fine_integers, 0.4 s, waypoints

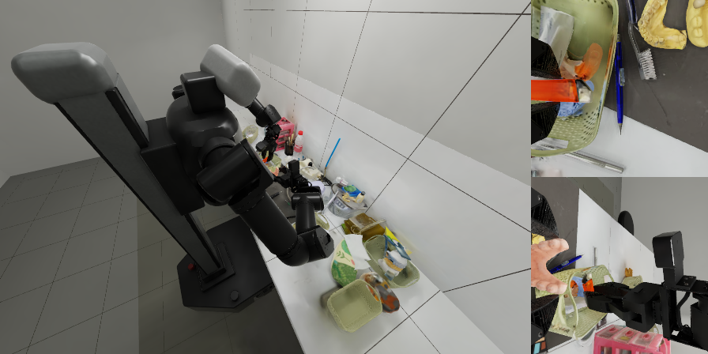R 333 94 138, -4 95 -30, 100 4 0, 62. L 383 289 64, -10 22 -97, -36 90 25, 24. Camera -59 -503 810, 34 61 -71, 87 -49 0
33269,9384,13794,-13914,-14542,-10274,6243,38308,28859,6444,5745,-30072,-3715,2402

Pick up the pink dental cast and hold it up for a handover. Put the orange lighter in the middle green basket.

33284,9720,14142,-14070,-13946,-10679,4500,38441,28753,6487,5739,-30114,-3675,764
